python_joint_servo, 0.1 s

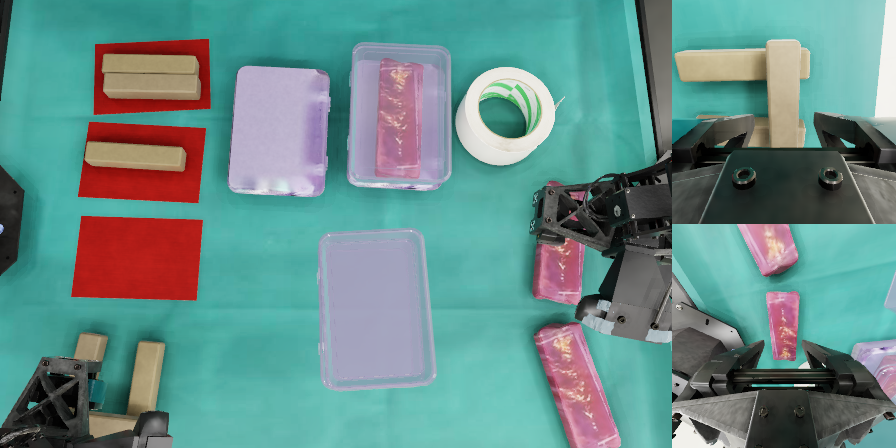R joints 3 -20 60 -1 50 -74, -14 -285 56, 0 -1 -100, 18 98 -1, 64. L joints -47 2 35 -1 53 -38, -223 253 60, -1 0 -100, -99 12 1, 49. Camera -134 10 680, 21 -3 -98, 0 -100 3
right.servo_j([0.061, -0.348, 1.046, -0.011, 0.878, -1.296])
right.gripper.move(0.064)
left.servo_j([-0.819, 0.032, 0.614, -0.024, 0.922, -0.670])
left.gripper.move(0.049)

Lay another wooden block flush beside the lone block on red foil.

right.gripper.move(0.065)
left.servo_j([-0.820, 0.065, 0.635, -0.027, 0.870, -0.669])
left.gripper.move(0.046)
